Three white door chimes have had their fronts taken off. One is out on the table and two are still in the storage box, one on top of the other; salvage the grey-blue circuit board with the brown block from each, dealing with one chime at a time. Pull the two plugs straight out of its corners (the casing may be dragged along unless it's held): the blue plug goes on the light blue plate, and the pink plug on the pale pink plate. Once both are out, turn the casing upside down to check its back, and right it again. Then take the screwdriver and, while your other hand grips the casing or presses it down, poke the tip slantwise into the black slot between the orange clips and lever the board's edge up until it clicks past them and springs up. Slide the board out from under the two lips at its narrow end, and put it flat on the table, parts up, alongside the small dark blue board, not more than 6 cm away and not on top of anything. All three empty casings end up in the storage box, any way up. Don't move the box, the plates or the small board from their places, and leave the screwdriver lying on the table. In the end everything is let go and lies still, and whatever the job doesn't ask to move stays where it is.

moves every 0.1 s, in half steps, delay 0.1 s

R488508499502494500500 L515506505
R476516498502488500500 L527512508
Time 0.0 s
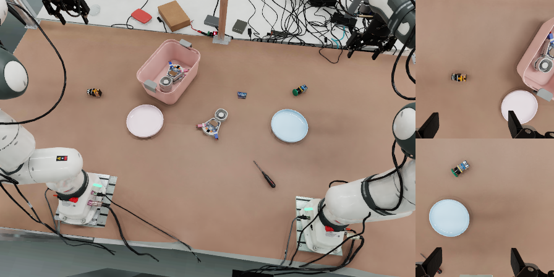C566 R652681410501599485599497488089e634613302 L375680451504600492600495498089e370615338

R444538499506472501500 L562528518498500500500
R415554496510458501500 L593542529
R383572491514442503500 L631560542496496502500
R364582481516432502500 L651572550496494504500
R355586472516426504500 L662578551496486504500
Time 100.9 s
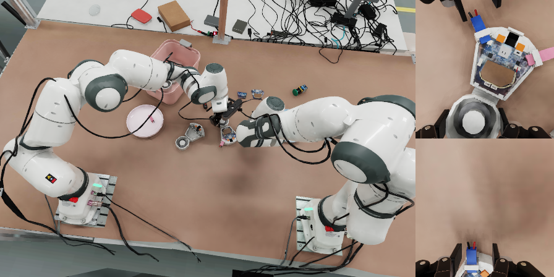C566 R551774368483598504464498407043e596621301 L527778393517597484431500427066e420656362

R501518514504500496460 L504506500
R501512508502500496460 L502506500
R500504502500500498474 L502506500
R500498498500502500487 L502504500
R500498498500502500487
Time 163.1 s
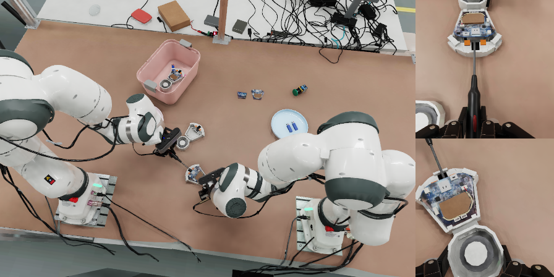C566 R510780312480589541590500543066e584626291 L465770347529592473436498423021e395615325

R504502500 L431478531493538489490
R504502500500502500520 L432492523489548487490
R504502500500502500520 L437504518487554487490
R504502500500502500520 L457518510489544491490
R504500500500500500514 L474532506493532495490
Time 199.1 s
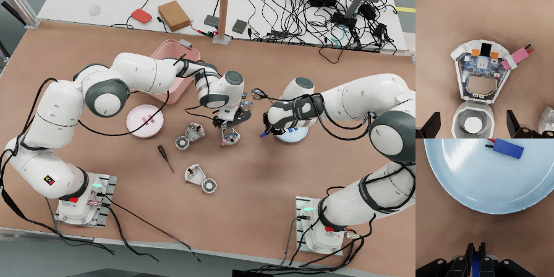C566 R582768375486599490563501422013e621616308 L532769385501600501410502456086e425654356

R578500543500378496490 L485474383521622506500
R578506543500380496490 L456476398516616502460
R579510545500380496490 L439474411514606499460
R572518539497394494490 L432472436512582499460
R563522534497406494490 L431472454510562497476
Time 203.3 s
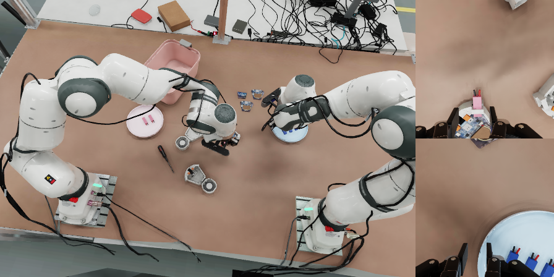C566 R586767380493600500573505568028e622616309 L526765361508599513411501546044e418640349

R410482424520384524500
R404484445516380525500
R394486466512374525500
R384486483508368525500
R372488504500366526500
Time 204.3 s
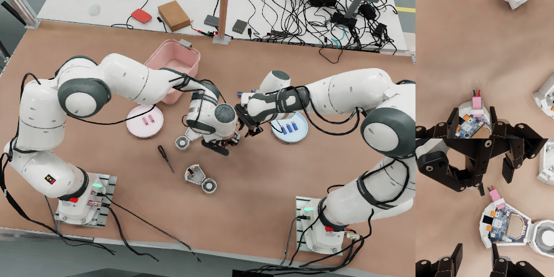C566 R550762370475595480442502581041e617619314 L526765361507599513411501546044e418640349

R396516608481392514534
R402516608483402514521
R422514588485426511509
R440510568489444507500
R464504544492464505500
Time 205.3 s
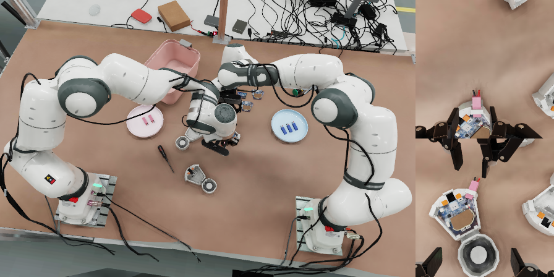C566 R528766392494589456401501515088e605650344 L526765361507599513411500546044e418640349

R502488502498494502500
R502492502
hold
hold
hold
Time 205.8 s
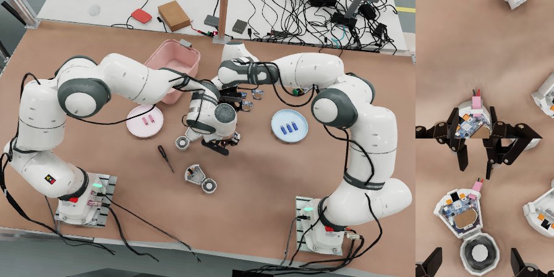C566 R529764393495589455401500512088e605650344 L526765361507599513411500546044e418639349

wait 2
R498508498 L498506500
R498516498 L498512498
R498532498 L498524498
R496544500 L498536496
R494558503 L499548494
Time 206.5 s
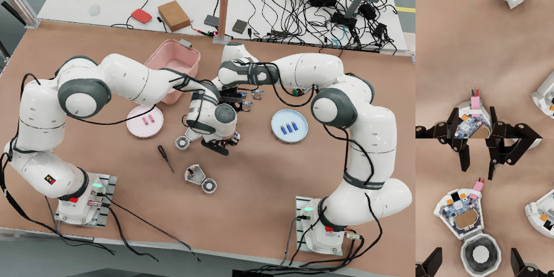C566 R529766392495589454401501512088e605651345 L525765361507599514411499546044e419640349

R493566507 L501560492
R491562509 L505564491
R491554509 L509564491
R493540511 L511554491497498494500
R493528511 L513544493497498494500
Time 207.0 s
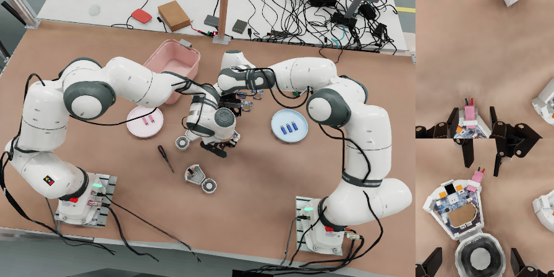C566 R529776391495588453401500512088e604656347 L524771361505599515412497548044e421642349

R493516511 L515532493497496494500
R495508511 L516524495497496494500
R495504511 L518520494499496494500
R495504511 L518520494499496494500
R495506509 L518520494499498494500
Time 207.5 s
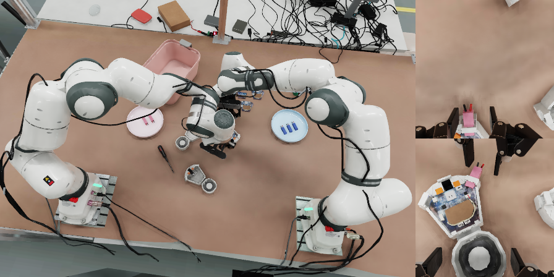C566 R529778392494588453401500512088e604657348 L523774361505599514412497547044e421643350

R497506508 L518520494497498494500
R497506506 L514520495497498494500
R498506504 L512516497
R498504502502500498460 L508510499498498498460
R498502500502500498460 L506502503498500498460
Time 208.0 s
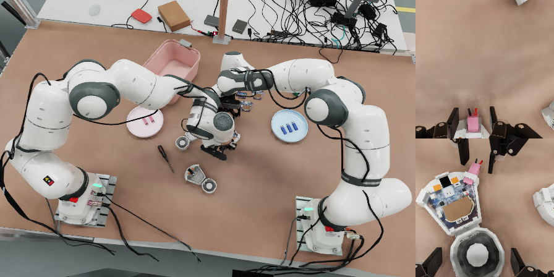C566 R528779393494589455401500512088e603658348 L525776360507599514412499547043e422644350

R500500500500500500460 L502498504500500498460
R500498500500502500460 L500494502500500500474
R502498500500502500460 L498494500500500500486
R502498500500502500460 L498494500500500500486
R502498500500502500460 L498494500500500500486
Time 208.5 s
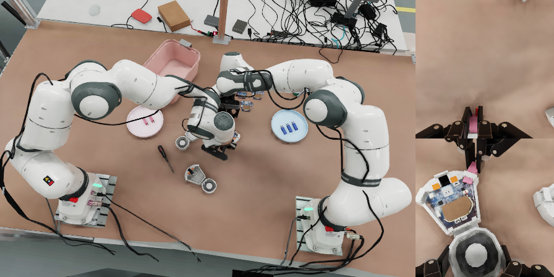C566 R528779393495589455401500512066e603658347 L526777360507599514411500546014e423646351

L498494500
L498494500
L498496500
L498496498
L498496498
L498496498
L495496494
L493496491
L488498481
L481498470
L476498456
L469498445
L464498435
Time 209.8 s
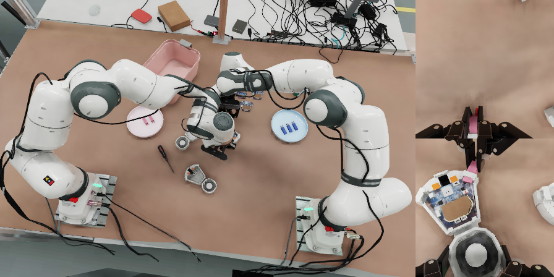C566 R528779393494589455401500512066e603658347 L525777360508599514411500546014e422645351

L461498429
R507498507 L463498431
R509498513 L466500435
R514500519 L470500441
R516500525 L473502444
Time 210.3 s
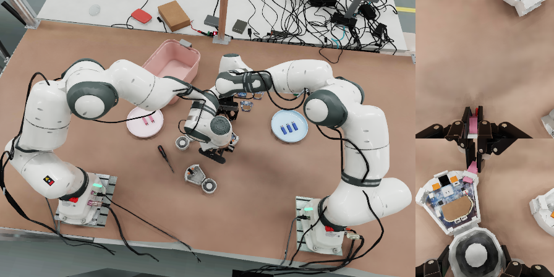C566 R526779390494588453401500513066e603657347 L523776357508599515411500546014e421643350

R514500523 L478500454
R510498517 L483496471
R505498508 L483496488
L482496496
L482498498
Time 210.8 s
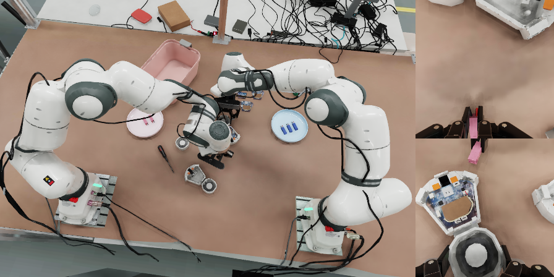C566 R529779393493589455401500515066e604657348 L522777350508599513412501547014e421642349

L486498499
R498498498 L492498501
hold
hold
L502502498
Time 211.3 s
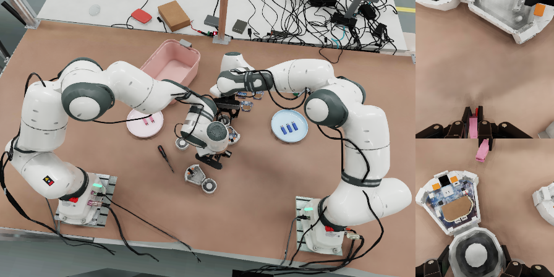C566 R528779393494589456401500513066e603657347 L520776351508599514411500546014e421640348

L502504498
hold
hold
hold
hold
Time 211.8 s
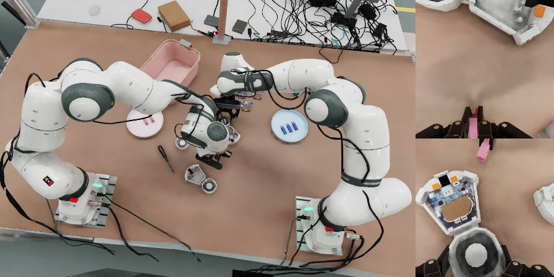C566 R529779393494589455401500513066e603657347 L520776350507599514411500546014e421640347

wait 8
L500492498
L496482498
L476464504500494500490
L455446510500488500490
R500488498 L412434528502478500490
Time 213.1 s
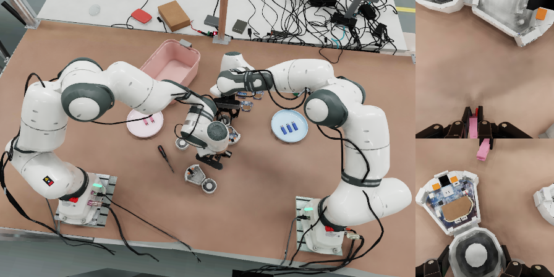C566 R529779393495589455401500512066e603657347 L520775350507599513410501544014e419639347

R500474500 L374428544504470502490
R516440504501500490490 L337438558504460502490
R531408511504498482490 L315450564506454501490
R567370524510496461490 L305464565506450501490
R596346537519494444490 L303474563506448501490
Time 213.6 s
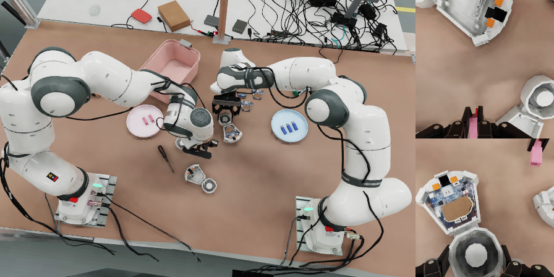C566 R531772394499589454401504511066e603655346 L500768359504599512403501525014e407628344

R625338548527494427490 L305478561506448501490
R640338555532494417490 L309480560506448501490
R648346558536496410490 L311480562508448501490
R651352562538496408490 L313480564508448501490
R651358564542498408490 L313482564510448503490
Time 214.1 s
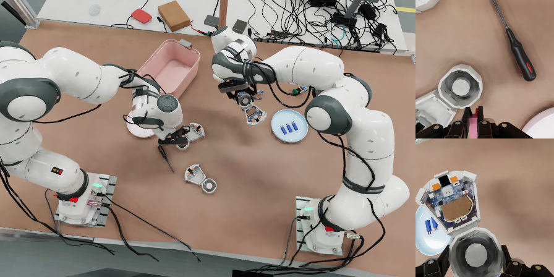C566 R556742403545584469413549509066e598647338 L467767371500599512400501493014e393617335

R649360566546498409490 L315484564508448503490
R649360564550498409490 L321490561508452503490
R651356562552498409490 L329496558508454501490
R652352560556496410490 L354506548506462501490
R654352558558494410490 L377516540506466501490
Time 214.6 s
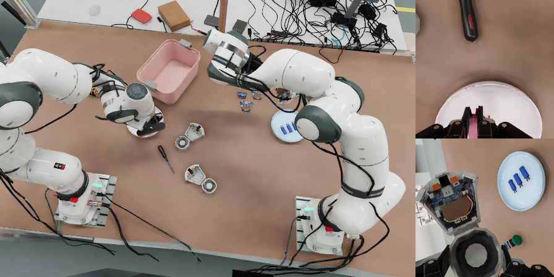C566 R585713415587549490456585528066e591646333 L436768384495599512408500461014e385613328

R658354555560492410490 L416524524506478501490
R662352551560488412490 L447532513504486502490
R663352549562484412490 L476536502502492502490
R661352545562480412490 L494542497
R661352543562476414490 L502540496
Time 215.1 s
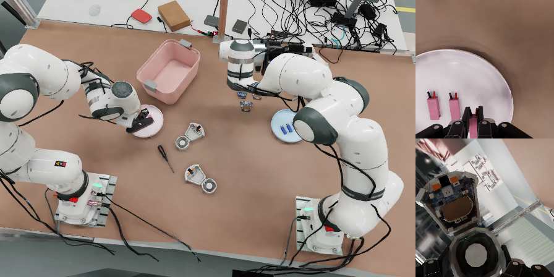C566 R610687427600499501501581559066e590645332 L421771388492599514414500449014e381613330

R657354543562474414490 L506534501
R655356546560468416490 L509526505
R655360548560466416490 L511520507
R643376547553466425490 L511514507
R627392546548468431490 L509510507
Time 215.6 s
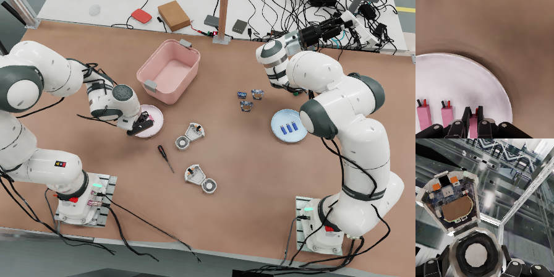C566 R642653437580440498526532591066e597643335 L420776387492599513414500448014e381615336

R590426540535474446490 L509508507
R560454535526480457490 L507508507
R523482530514486475490 L507508505
R500500526505490485490 L504506504
R492510523499494492490 L502504502
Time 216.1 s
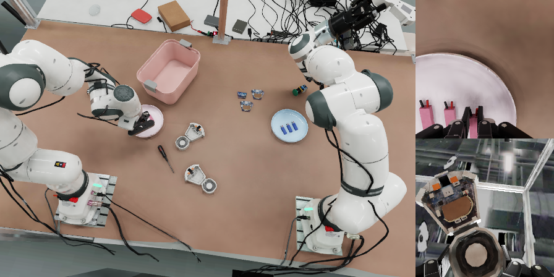C566 R659638441560421491520504598066e604647341 L421776388492599514414500449014e382616338

R494510521497494494490
R500510518497496494490
R506508518496496496490 L496498500
R507508515496496496490 L496498500
R509506513 L496498500
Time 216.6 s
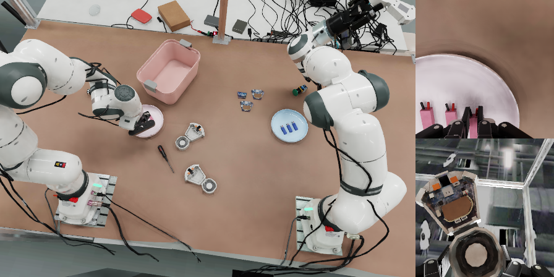C566 R657639442558419491519503598066e604648342 L422777388492599513414500449014e382616339

R509504511 L496498498
R509502507 L498498498
R504500504 L498498498
L498498498
hold
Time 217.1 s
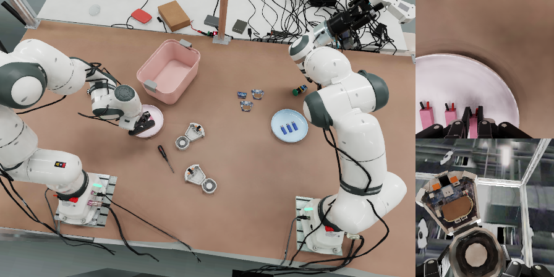C566 R658640444557418493518504598066e604649343 L422777388492599513414500449014e382616339

hold
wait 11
R491510491503492506490 L498496500500500500514
R480522484503484510490 L498496500500500500514
R456550464508462523490 L498496500500500500514
R436576442509444535490 L498496500500500500506
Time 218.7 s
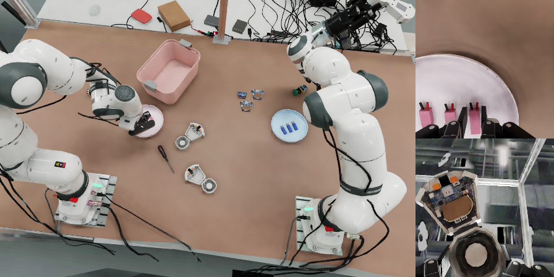C566 R656640444558419494515503599066e604649343 L422777388492599513414500449022e382616339

R412606416513424551490 L498486500
R394622398516412561490 L498476500
R387630386519406571490 L507450493
R390632380521408576490 L513430487
R396630379526414582490 L533414471496504496500
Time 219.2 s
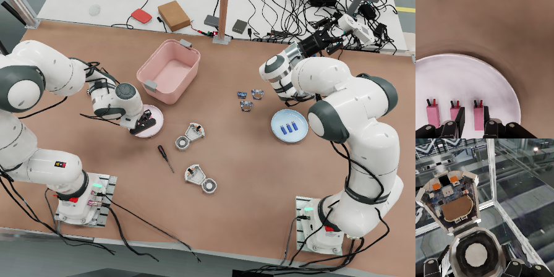C566 R634662434578440521464485592066e599635327 L424774388492599512415500447028e382615335

R402628381528422588490 L548404457493506495500
R405628382531432594490 L572420431481506488500
R405626384533440597490 L594436411472508481500
R403626387534450603490 L602470388453508470500
R401624387532460607490 L605498380438508462500
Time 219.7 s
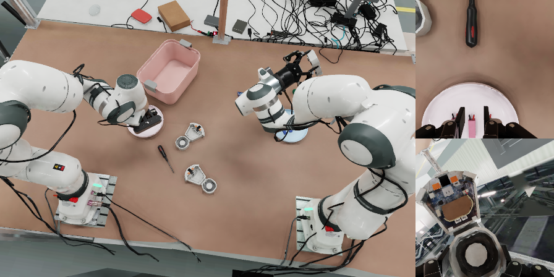C566 R610688416582482555447441560066e604620308 L436760376499600501415500448028e383610315

R399624387528470610490 L590520391432506458522
R397622389525478612490 L578534406430504456522
R397622389521490615490 L560544434440502463520
R399622389517498617490 L550550455451502470507
R399622389513510617490 L540542482468500479500
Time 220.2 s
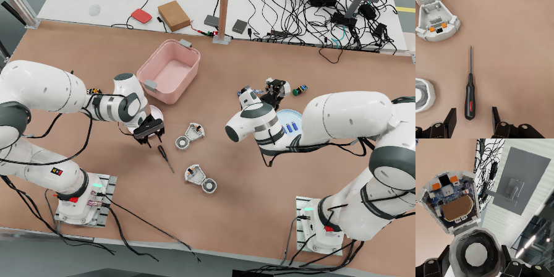C566 R587712400567523571489409541066e610615296 L447760355519592467413499450050e384611316

R399622389507518618490 L534532499479498486500
R399622389501528614490 L527520510487498489500
R397622391495536613490 L523512514491498491500
R395624391486544610490 L519508514493498491500
R394626394478550607490 L517510512495498490500
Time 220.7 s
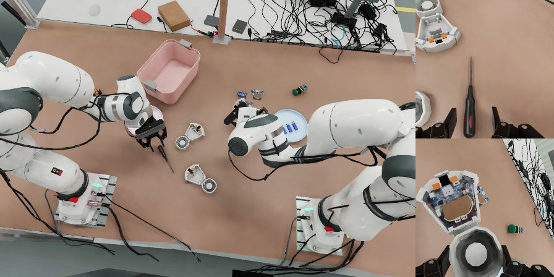C566 R560740379533567567566433535066e613613293 L450764352523587456413498451050e387613325

R402628403473552597490 L513512511495500492500
R412634416470552587490 L509512507
R434634438472544567490 L506510503
R452632456477536550490 L504506502
R474614478485526528490
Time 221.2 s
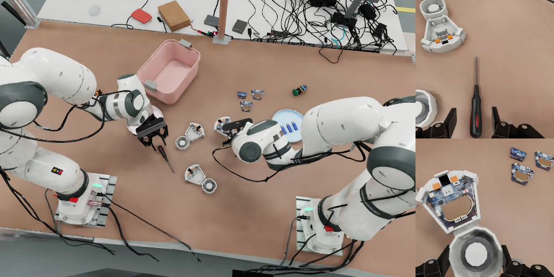C566 R540761360500587550598490519066e608616298 L452765353527585454413500450050e388614329

R482594498491518515490
R485568509497512506490 L498496498
R487548513498508504490 L498496498
R493530515 L498496498
R497518512 L498496498
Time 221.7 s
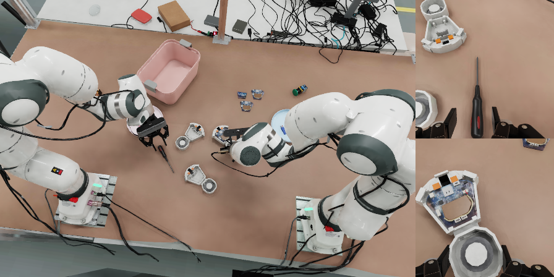C566 R537774357496589545599499511066e599621306 L453765353527584453413500450050e388614331

R499512512 L498496498
R501508510 L498496498
R501508510 L498496498
R501510510 L498496498
R503510508 L498496498
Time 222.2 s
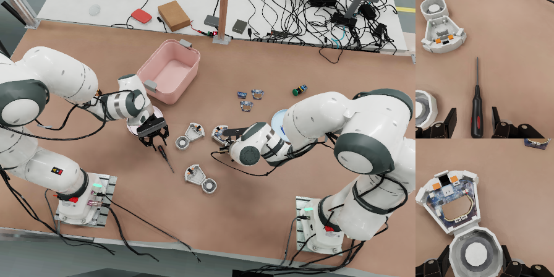C566 R537775358495589545599500511066e598622307 L453765353527584453413500450050e388614331

R503510506 L496496498
R500508504 L496498496
R500504502 L496500496
L494500497
L496502496
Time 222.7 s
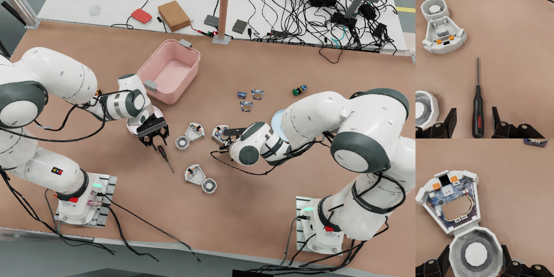C566 R537777359496589545600500509066e597623308 L453765353527585454413501451050e388614330

R502496500
R502496500
R502496500
R502496500
R502496500
R500496500
R500496500
R500496500
R500496500
R500496500
R500496500
R500496500
R500496500
R500498500 L500506502
R502500500 L500514502
R502506500 L500528500
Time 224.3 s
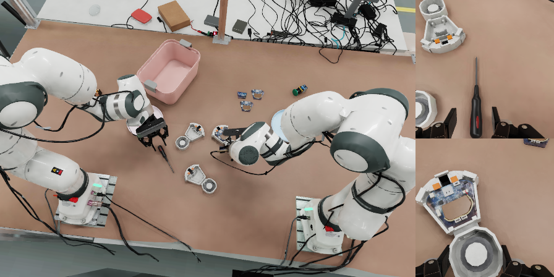C566 R537777359496589545600500509066e597623308 L452765353527585455413501451050e388614329

R502512500 L500542498
R500514500 L502556496
R500516498 L504568496
R500516498 L506568495
R500516498 L506564497494502499500
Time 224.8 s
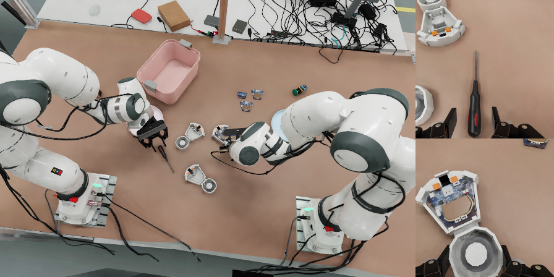C566 R537777359495589546600500510066e597623308 L451770353526586457414501449050e389615332

R500516498 L510552499494502497500
R500516498 L514540503496502496500
R500516498 L517528506496502496500
R500516498 L517520506496502496500
R498512500 L516516504495504494500
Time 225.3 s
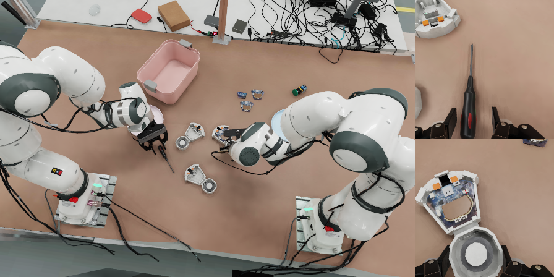C566 R537778359496589546600500509066e597624308 L450776352525586456414499449050e391618338

R496506502 L515516505496504496500
R494502503 L515516505496504496500
R496500500 L512516503496502496500
L508514501
L502510502
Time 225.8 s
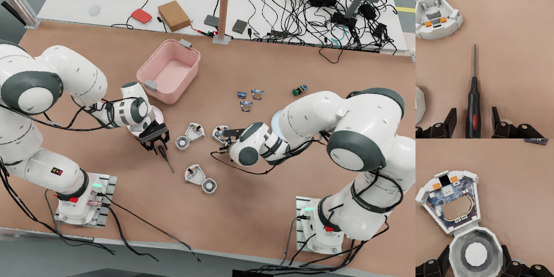C566 R537779359496589545600500509066e596624309 L452777353526585455413500450050e392619340

L498506504
L496500504
L494496505502500500460
L496494502502500500460
L496494500502500500460
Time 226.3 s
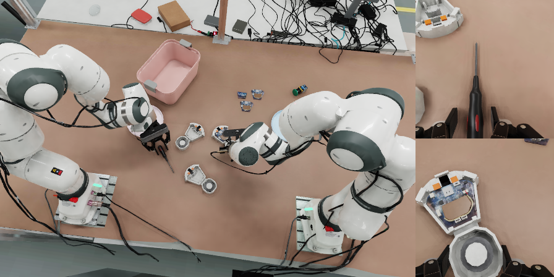C566 R537779359496589545600500509066e596624309 L453778353527585454413500450040e393621343

L496494500500500500468
L496494500500500500478
L496494498500500500478
L498494498500500500478
L498494496
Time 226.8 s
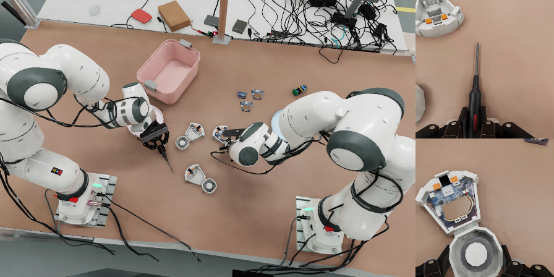C566 R537779359496589545600500509066e596624309 L453778354527585454413500450021e393620343

L498494496
L498494496
L498494496
L498494496
L498494496
L498484496
L498474496
L509452509504500504490
L520432524511498507490
L545418552519498514490
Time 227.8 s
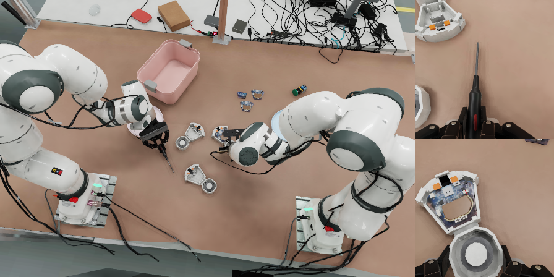C566 R537779359496589545600500509066e596624309 L454774354527585454413501451021e392619339

L565410574526496520490
L596416599532496523490
L617428615536496525490
L630442626536494523490
L635452632532494523490
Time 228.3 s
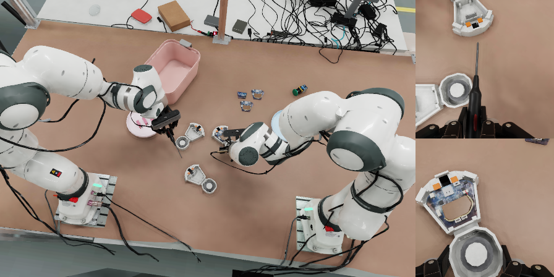C566 R537779359496589545600500509066e596624309 L466758369517595473413501451021e390615330

L638464638528494521490
L640476645526492520490
L642488647526492520490
L643494649526492522490
L631508630528494523490
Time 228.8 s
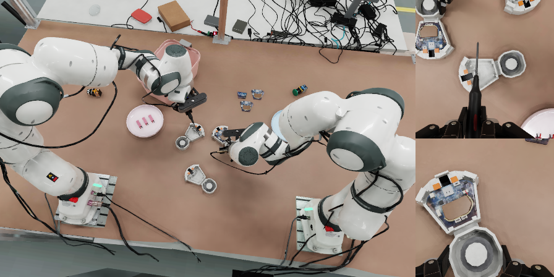C566 R537779359496589545600500509066e596624309 L487743391506600495414502449021e397619335

L621516613533494525490
L598536579530494521490
L577548551526494520490
L555556529517494512490
L540558518513494509490
